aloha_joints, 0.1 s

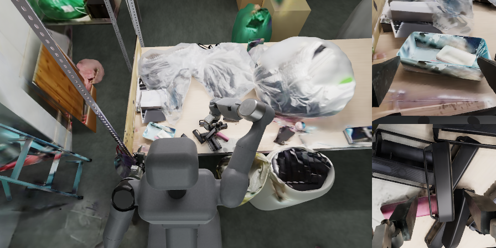R joints 59 66 -126 87 31 11 -44, 505 -216 85, 0 0 -100, 70 71 0, 59. L joints 113 -69 -34 -133 -16 3 -1, 362 219 135, 95 -16 -27, -16 -99 1, 88. Camera -177 -49 1339, 51 2 -86, 0 -100 -2
[1.968, -1.201, -0.595, -2.321, -0.272, 0.053, -0.018, 1.00, 1.021, 1.147, -2.203, 1.521, 0.543, 0.198, -0.769, 0.67]

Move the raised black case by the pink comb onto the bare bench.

[1.968, -1.201, -0.595, -2.321, -0.272, 0.053, -0.018, 1.00, 1.019, 1.146, -2.203, 1.520, 0.541, 0.200, -0.763, 0.66]
